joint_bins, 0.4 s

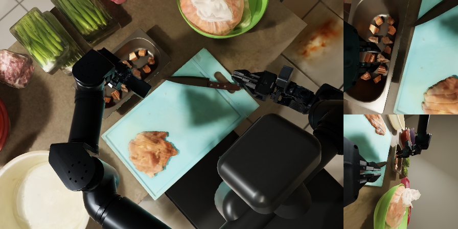R joints 72 -20 -15 -149 -22 3 9, 253 -234 132, 90 32 -28, 32 -95 -6, 9. L joints -76 16 -93 -56 -22 -34 -72, 531 56 51, 6 1 -100, -20 98 0, 31. Camera 206 108 1012, 11 -11 -99, -68 -73 0

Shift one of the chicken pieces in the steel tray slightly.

128 128 128 128 128 128 128 22 137 128 139 111 139 197 110 42
